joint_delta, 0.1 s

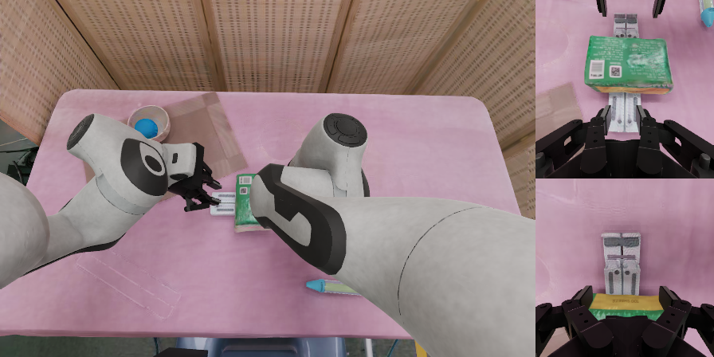R joints 18 17 1 -132 19 149 45, 499 -52 83, -2 18 -98, -100 -6 1, 85. L joints 8 13 -13 -136 -48 143 76, 495 136 97, 2 -50 -87, -100 -8 2, 33. Camera 275 -8 762, 37 2 -93, 7 -100 1

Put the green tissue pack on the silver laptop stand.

R485417479502469415500499 L514415519499543421463541
